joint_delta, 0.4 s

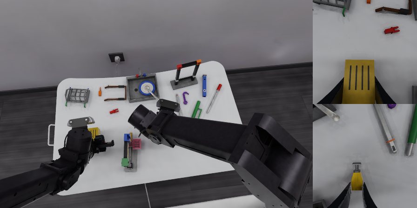R joints 47 120 72 -32 18 67, 308 -50 46, 28 -10 -95, -37 -93 -2, 17. L joints -26 98 28 17 -14 -22, 312 194 48, 58 -3 -82, -1 -100 3, 40. Camera 135 -7 743, 37 -5 -93, -13 -99 0

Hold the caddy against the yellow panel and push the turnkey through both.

R441414472497404145483 L540454567316680290460
